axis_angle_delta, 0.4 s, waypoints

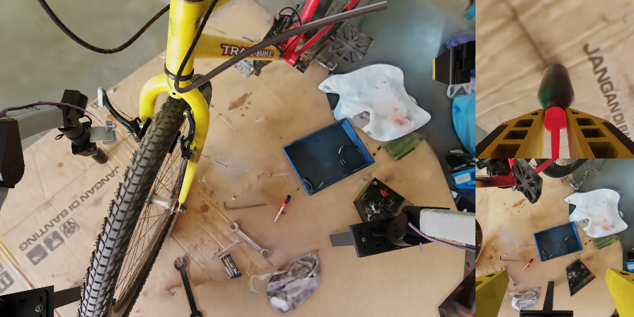R 275 -503 657, 48 1 -88, 1 -100 0, 94. L 459 349 104, -3 1 -100, -99 -12 3, 19. Camera 38 1 1061, 30 -14 -94, -19 -98 9

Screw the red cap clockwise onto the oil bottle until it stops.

right position: 0.0 0.0 0.0
left position: -0.7 0.3 -1.5; rotation: 0.02 0.12 -0.99 10.8; gripper: 0.7
